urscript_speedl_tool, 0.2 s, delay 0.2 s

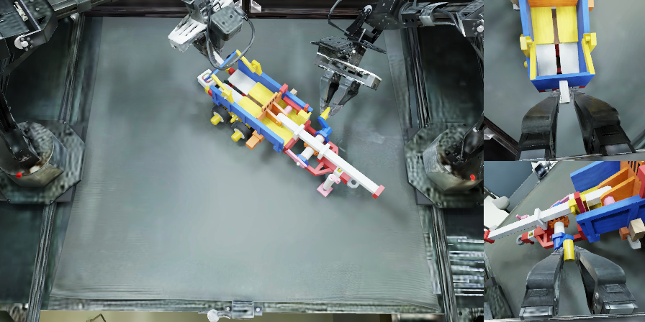R 190 889 455, -43 47 -77, -68 40 62, 12. L -54 832 557, 28 92 -29, -68 -3 -74, 11. Camera 993, 0 93 35, 100 0 0

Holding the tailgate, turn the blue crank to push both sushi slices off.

speedl(in_tool([0.000, 0.000, 0.000, 0.00, 0.00, 0.00]), a=5) # right
rq_move(231) # right
speedl(in_tool([-0.030, -0.003, 0.030, 0.03, 0.53, 0.00]), a=5) # left
rq_move(222) # left
